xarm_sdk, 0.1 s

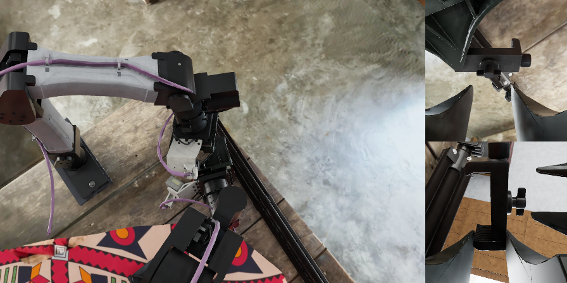R 301 -3 104, 40 89 -23, 3 24 97, 32. L 281 43 152, -3 -24 -97, -71 68 -15, 43. Camera 133 -187 893, 20 25 -95, 79 -62 0
right.set_servo_cartesian([301.1, -3.3, 103.9, 103.1, 4.1, 156.6])
right.set_gripper_position(312)
left.set_servo_cartesian([281.2, 43.2, 151.6, -171.3, -11.0, -135.4])
left.set_gripper_position(417)

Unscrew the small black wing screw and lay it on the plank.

right.set_servo_cartesian([301.1, -3.3, 103.8, 103.1, 4.1, 156.6])
right.set_gripper_position(0)
left.set_servo_cartesian([283.2, 39.6, 144.7, -170.4, -11.5, -135.2])
left.set_gripper_position(423)
